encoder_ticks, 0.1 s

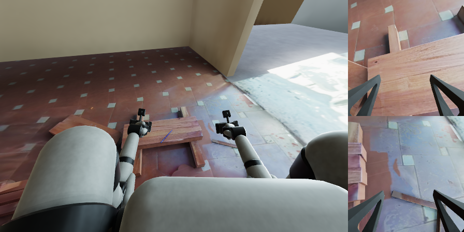R joints 6 15 0 -97 1 40 1, 584 -286 227, 73 -14 -67, 1 -98 22, 89. L joints 6 14 1 -97 1 40 0, 586 282 227, 73 12 -68, 0 -98 -18, 89. Torso joints 120. Base. Camera 67 59 854, 69 0 -72, 1 -100 1
2116,2223,2047,946,2057,2501,2057,89,2115,2205,2059,949,2057,2508,2043,89,120,0,0,2048

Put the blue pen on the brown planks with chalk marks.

2116,2223,2047,946,2057,2501,2057,89,2115,2205,2059,949,2057,2508,2043,89,120,9,-2,2043
